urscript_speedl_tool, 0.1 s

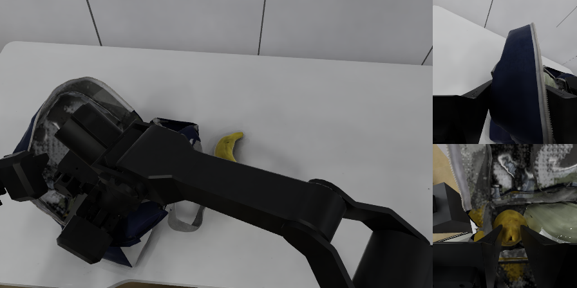R -181 560 271, -49 85 17, 38 4 93, 23. L -288 505 319, 35 48 80, 88 -47 -10, 50. Camera 673, 0 82 57, 100 0 0

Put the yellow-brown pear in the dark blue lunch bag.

speedl(in_tool([-0.004, -0.004, 0.008, 0.02, -0.11, 0.00]), a=5) # right
rq_move(146) # right
speedl(in_tool([0.000, 0.000, 0.000, 0.00, 0.00, 0.00]), a=5) # left
rq_move(127) # left
